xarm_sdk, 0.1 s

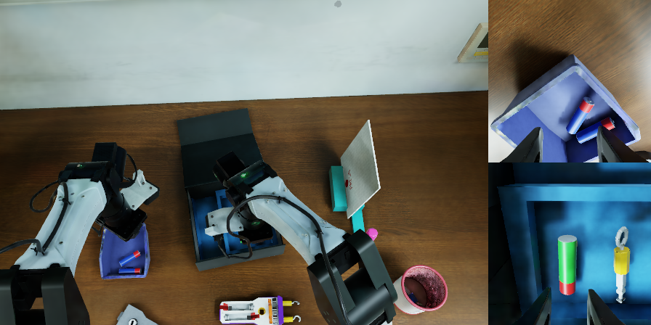R 351 -24 65, -1 -1 -100, 99 15 -1, 24. L 358 251 93, -3 0 -100, -55 -83 1, 34. Camera 60 -7 941, 47 0 -88, -3 -100 -1
right.set_servo_cartesian([350.8, -23.9, 64.7, -179.2, 0.2, 98.5])
right.set_gripper_position(196)
left.set_servo_cartesian([358.3, 251.1, 92.8, 179.2, 1.7, -33.6])
left.set_gripper_position(282)

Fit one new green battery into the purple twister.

right.set_servo_cartesian([349.1, -24.0, 63.4, -178.8, 0.4, 98.9])
right.set_gripper_position(199)
left.set_servo_cartesian([358.1, 249.5, 96.6, 179.3, 1.0, -33.5])
left.set_gripper_position(279)
